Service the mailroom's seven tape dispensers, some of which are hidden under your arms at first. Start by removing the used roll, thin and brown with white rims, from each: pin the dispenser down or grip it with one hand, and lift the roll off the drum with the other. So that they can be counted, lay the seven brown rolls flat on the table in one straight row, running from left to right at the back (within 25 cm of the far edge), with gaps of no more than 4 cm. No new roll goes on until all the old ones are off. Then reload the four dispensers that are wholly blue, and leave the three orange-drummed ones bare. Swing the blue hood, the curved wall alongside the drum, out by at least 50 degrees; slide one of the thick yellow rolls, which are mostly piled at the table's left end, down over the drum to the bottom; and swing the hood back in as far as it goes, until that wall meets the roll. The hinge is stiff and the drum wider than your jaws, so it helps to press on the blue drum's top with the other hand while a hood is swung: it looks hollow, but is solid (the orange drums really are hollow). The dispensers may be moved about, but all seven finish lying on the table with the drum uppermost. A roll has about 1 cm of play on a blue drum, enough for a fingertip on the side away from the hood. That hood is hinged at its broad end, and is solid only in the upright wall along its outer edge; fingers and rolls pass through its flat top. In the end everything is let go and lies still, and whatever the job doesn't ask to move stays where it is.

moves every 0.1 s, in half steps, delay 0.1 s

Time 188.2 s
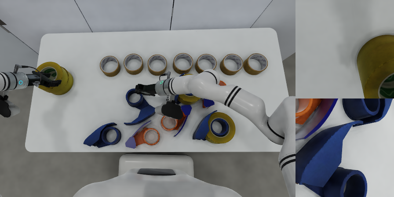C576 R478691303434573514428432514000e572613259 L394682316523590537414500552046e393605235

L498496504
L498498502
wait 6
L500510500
L500522500
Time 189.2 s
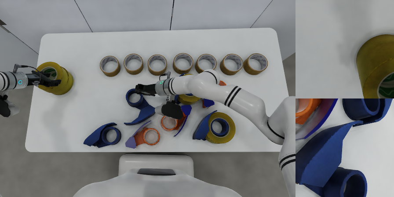C576 R478691303434573514428432514000e572613259 L393682316523590538414500552046e393605235

L502528500
L504526500
L504518500
L504516498
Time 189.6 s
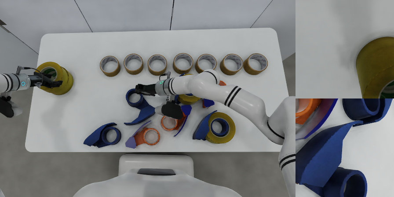C576 R478691303434573514428432514000e572613259 L393686316523590538414500551046e394607235

L502516498
L502516498
L502516498
L502516500
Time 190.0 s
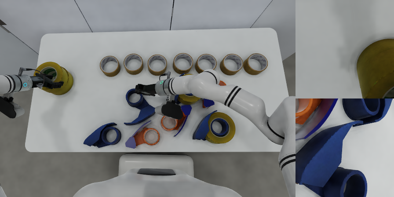C576 R478691303434573514428432514000e572613259 L393688316523590538414500551046e395607236

L502514498
L504508500498500500460
L504506500500500500460
L504504500500500500467
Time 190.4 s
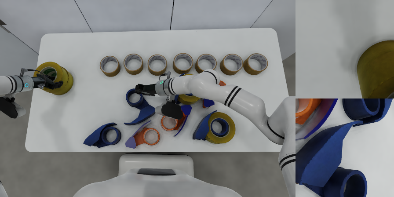C576 R478691303434573514428432514000e572613259 L393690316523590538414500551031e395608236

L502504498500500500473
L502502498500500500473
L502502498500500500473
L502504498
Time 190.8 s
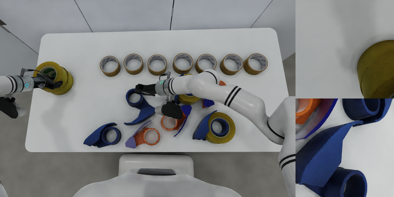C576 R478691303434573514428432514000e572613259 L393690316522590538414500551028e395608236

L502502498
hold
hold
hold
hold
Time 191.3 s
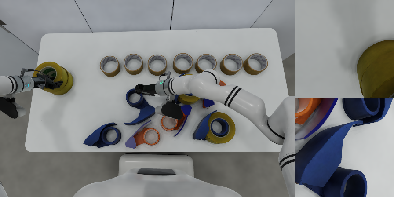C576 R478691303434573514428432514000e572613259 L393690316522590538414500551028e395608236

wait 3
R504496498502494498500 L502480498
R506494496506490494500 L502458498
R506490498508490493500 L516442497500512502490
R504488494511486491500 L532438496502522502490
R506486492513484489500 L553456489504524500490
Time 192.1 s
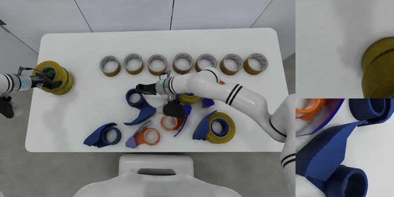C576 R480689303436575514425434507000e573610261 L397684314525590535417501556028e393606234

R508486493515482487500 L555476483502522502490
R509486491515480487500 L561490480500522500490
R509486491513480487500 L563494482502524500490
R508486493513482487500 L565496482502524500490
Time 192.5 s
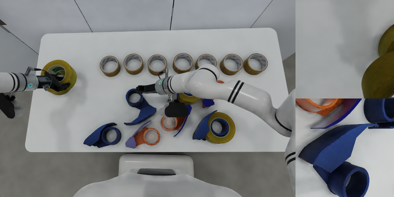C576 R481687302441579514419442491000e574606263 L409680310530590531427501568028e392607232

R508484493515482487500 L565498480502524500490
R508486493515480487500 L565500482502524500490
R508486493515480487500 L563502480500524500490
R508486493515482487500 L563502482502524500490
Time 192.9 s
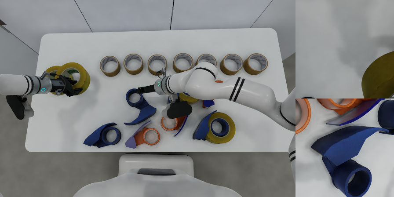C576 R483684302446583515417451475000e573600266 L422681306535590526439501579028e394609231

R509486491515482487500 L565500484502524500490
R508486493513482487500 L565500482502524500490
R510486493513482487500 L565502482502524500490
R510484495515480487500 L565502484502524500490
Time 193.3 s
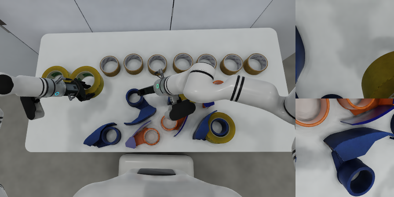C576 R485681301452586518417462460000e573595268 L435682301538590520453501588028e396611233

R510486493515480487500 L567502484502524500490
R508486493515482487500 L567502484502524500490
R510486493515482487500 L567502482502524500490
R508486493515480487500 L567500482502524500490
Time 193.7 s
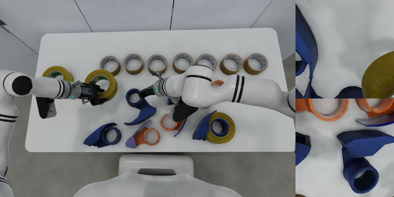C576 R487678300458588521420474446000e572591269 L448684297541590513468501595028e399614235

R510486495515482487500 L567500482502524498490
R508486493513482487500 L567502482502524498490
R510486493513482489500 L561502484502524500490
R506490496508488493500 L541498490502516500490
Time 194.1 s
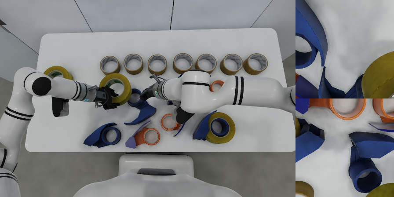C576 R489675299463589525426487435000e570586270 L461685292543590506484501599028e403616239

R506494496506492492500 L532496494502512500490
R504494496506492494500 L530498494502512500490
R504496496506492494500 L535496492500512498490
R504496498504494494500 L528496496502510500490
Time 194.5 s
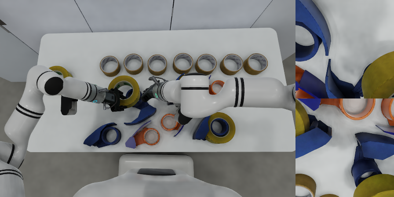C576 R490673298465590527429494430000e570584270 L468686290543590503493501600028e406616242

R502498496 L516496499502506500490
R502498496502496498500 L514496499502506500490
R504498496504496498500 L512496499
R504498498504496496500 L516496499500506500490
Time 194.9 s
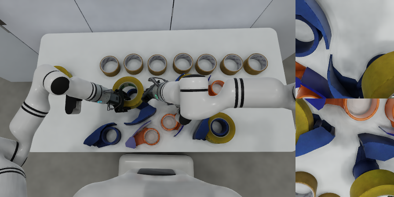C576 R490673298466590528431496428000e569583271 L472686289543590501497500600028e408617243

R504498496502496496500 L516496499500506500490
R502498498502496496500 L516496499502506498490
R502498498502496496500 L512496499
L506496500
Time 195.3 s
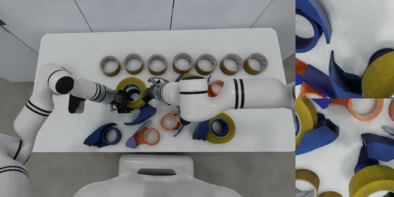C576 R491672298467590529433500426000e569582271 L475686288543590499501501600028e409617245

R500500496 L502496504
R500502496 L500496504
R500502496 L500496504
L500496504
L500496504
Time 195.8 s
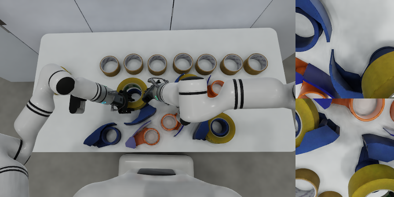C576 R491672298468590529433500426000e568582271 L475686287544590499501500600028e409617245

L500498504
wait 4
L500514500
L500528500
L500536496
L500534494
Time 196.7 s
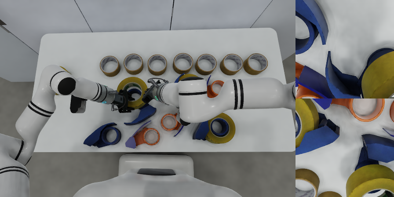C576 R491672298468590529433500425000e568582271 L475689289544590500501499600028e410618244

L502538494
L502542494
L501542488
L501542486
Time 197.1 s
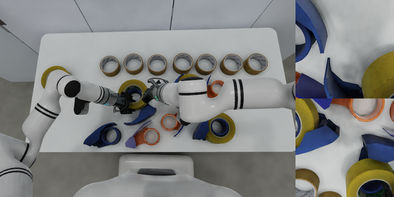C576 R491672298468590529433500425000e568582271 L475696288544590500501499600028e411621243

L501538488
L500534492
L502520494498500500514
L498516492496500502508
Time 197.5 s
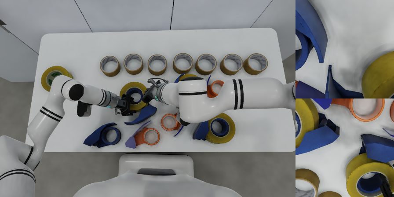C576 R491672298468590529433500425000e568582271 L476702288545590501501499600028e413623241

L496508492498500502506
L498506494
L498490494
L498476494
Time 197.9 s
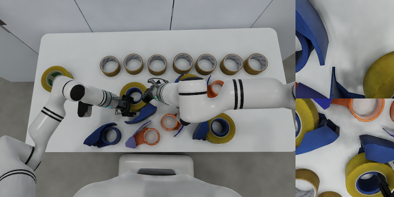C576 R491672298468590529433500425000e568582271 L475702287544590500501499600036e413623241

L498460496
L498454498
L498472500
L496492498
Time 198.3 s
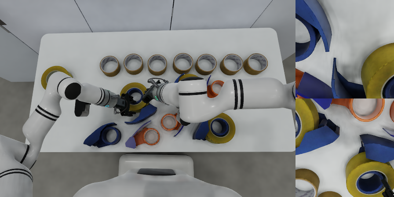C576 R491672298468590529433500425000e568582271 L476695287544590500501500600036e411621242

L496500496
L496502496
L496502498
L496502498
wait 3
R492514504502500502500 L499500488506504498464
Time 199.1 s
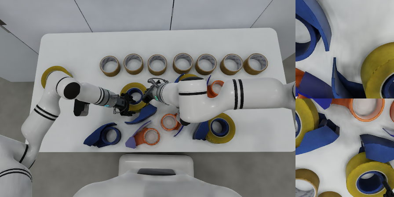C576 R491672298468590529433500425000e568583271 L475694287544590500501500600036e410621241

R486528507504500504500 L499498478512510495464
R477544509504500506500 L498496466521516491477
R473552512506502508500 L496494462525516489500
R469558512506502508500 L497492454525516487500
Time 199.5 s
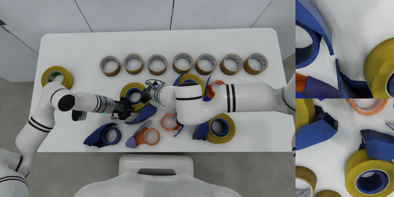C576 R487678300464588533434501425000e566588270 L475693282548587506509488599000e406622233

R471560512506500508500 L497490454525518487500
R471558516506502508500 L497494454525518487500
R473560516506502506500 L497496454527516488500
R473552516504502506500 L497506458525514487500
